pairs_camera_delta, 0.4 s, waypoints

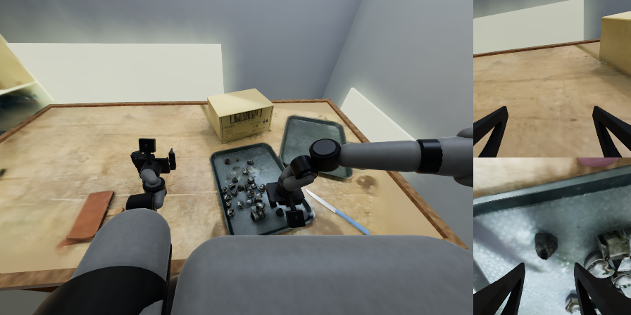R 148 163 546, 1 70 72, -100 8 -6, 50. L -296 -25 605, -15 -62 77, 98 1 20, 89. Base. Camera 550, 0 -69 -72

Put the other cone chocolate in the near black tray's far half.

R: position x=+5 y=+8 z=-7 rotation rx=+0.0 ry=-1.2 rz=-1.4 grip=+2 | L: position x=+0 y=+0 z=+0 | base forward=+0 left=+0 turn_left=+0.0
